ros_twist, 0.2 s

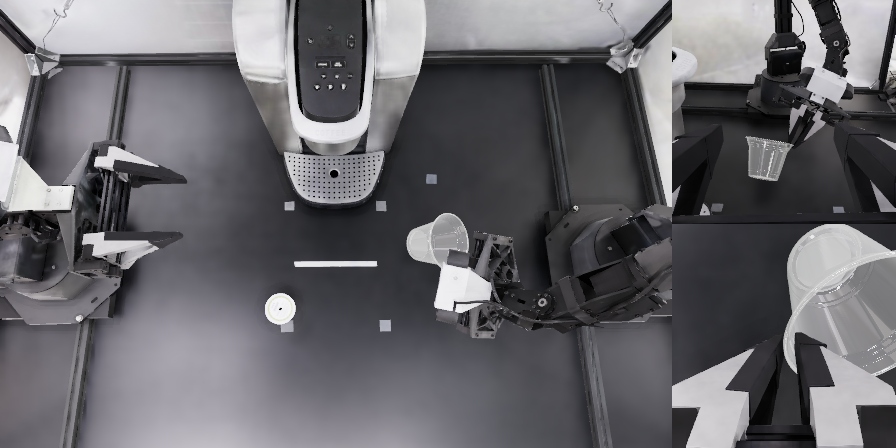R -21 -194 71, 38 39 -84, 92 -17 34, 6. L 6 177 314, 2 -100 4, -100 -2 3, 61. Camera -150 -6 785, 28 1 -96, 0 -100 -1

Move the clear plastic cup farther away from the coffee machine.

right_twist: {linear: {x: -0.001, y: -0.003, z: 0.033}, angular: {x: -0.01, y: 0.01, z: -0.01}}
right_gripper: {position: 0.005}
left_twist: {linear: {x: 0.000, y: 0.000, z: 0.000}, angular: {x: 0.00, y: 0.00, z: 0.00}}
left_gripper: {position: 0.061}
